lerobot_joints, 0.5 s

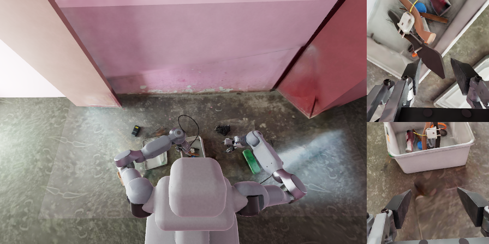R joints -50 33 -4 88 3 -2 -64, 381 -243 190, 5 56 -83, 100 -1 5, 67. L joints 22 -60 41 -92 39 13 78, 386 58 152, 2 -7 -100, -71 70 -6, 44. Camera -27 28 1550, 42 1 -91, -1 -100 -2
{"right_j1.pos": -49.5, "right_j2.pos": 33.1, "right_j3.pos": -3.6, "right_j4.pos": 87.5, "right_j5.pos": 3.2, "right_j6.pos": -1.7, "right_j7.pos": -64.1, "right_grip.pos": 66, "left_j1.pos": 22.4, "left_j2.pos": -59.9, "left_j3.pos": 41.5, "left_j4.pos": -91.7, "left_j5.pos": 39.1, "left_j6.pos": 12.7, "left_j7.pos": 78.4, "left_grip.pos": 43}

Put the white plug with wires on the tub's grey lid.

{"right_j1.pos": -49.5, "right_j2.pos": 33.1, "right_j3.pos": -3.6, "right_j4.pos": 87.6, "right_j5.pos": 3.2, "right_j6.pos": -1.6, "right_j7.pos": -64.1, "right_grip.pos": 67, "left_j1.pos": 12.3, "left_j2.pos": -80.7, "left_j3.pos": 64.0, "left_j4.pos": -77.1, "left_j5.pos": 48.6, "left_j6.pos": 7.3, "left_j7.pos": 84.9, "left_grip.pos": 42}
